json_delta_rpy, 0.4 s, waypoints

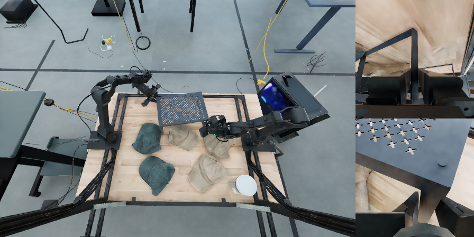R 113 -166 83, 65 44 -62, 57 -82 1, 15. L 265 156 80, -35 -70 -62, 89 -45 0, 11. Camera -250 15 912, 42 1 -91, 2 -100 0

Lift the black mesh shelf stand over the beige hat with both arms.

{"right": {"position": {"x": 3.4, "y": -4.5, "z": 79.6}, "rotation": {"roll": -0.2, "pitch": 0.0, "yaw": 2.9}, "grip": 0.00}, "left": {"position": {"x": -15.0, "y": 4.3, "z": 78.4}, "rotation": {"roll": 0.4, "pitch": 0.4, "yaw": 3.0}, "grip": 0.00}}
